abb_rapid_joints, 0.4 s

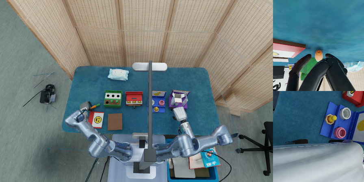R joints 17 -72 -6 -114 -86 84 -35, 303 -246 171, 24 44 -87, 89 27 38, 43, tips -10 93 120, -25 127 143, -25 80 84, -39 82 69, -57 80 62. L joints -41 -81 22 -73 29 60 -18, 394 447 18, 36 -65 -66, 87 48 0, 32, tips 27 93 116, 56 118 140, 46 80 85, 53 84 62, 67 80 48. Camera -134 30 1366, 47 1 -88, 3 -100 0
T_ROB_R: MoveAbsJ [16.5,-72.1,-5.6,-113.6,-86.1,83.8,-34.7], vmax, fine, tool0;
T_ROB_R: g_MoveTo 42.5;
T_ROB_R: Set_thumb [-9.6,93.4,120.0];
T_ROB_R: Set_index [-25.2,126.6,142.8];
T_ROB_R: Set_middle [-24.6,80.2,83.5];
T_ROB_R: Set_ring [-39.3,82.2,69.3];
T_ROB_R: Set_little [-56.7,79.8,61.6];
T_ROB_L: MoveAbsJ [-40.9,-80.9,22.1,-72.9,28.9,59.7,-18.4], vmax, fine, tool0;
T_ROB_L: g_MoveTo 31.6;
T_ROB_L: Set_thumb [27.1,92.5,115.8];
T_ROB_L: Set_index [56.1,117.7,140.3];
T_ROB_L: Set_middle [46.2,79.8,84.6];
T_ROB_L: Set_ring [53.2,84.4,62.1];
T_ROB_L: Set_little [66.8,80.3,48.2];

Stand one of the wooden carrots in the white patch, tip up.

T_ROB_R: g_MoveTo 40.5;
T_ROB_R: Set_thumb [-9.7,93.1,120.3];
T_ROB_R: Set_index [-25.2,127.2,143.0];
T_ROB_R: Set_ring [-39.2,82.2,69.3];
T_ROB_L: MoveAbsJ [-40.7,-82.9,21.7,-70.8,27.9,59.3,-18.1], vmax, fine, tool0;
T_ROB_L: g_MoveTo 4.6;
T_ROB_L: Set_thumb [24.0,95.0,109.9];
T_ROB_L: Set_index [54.6,108.4,136.4];
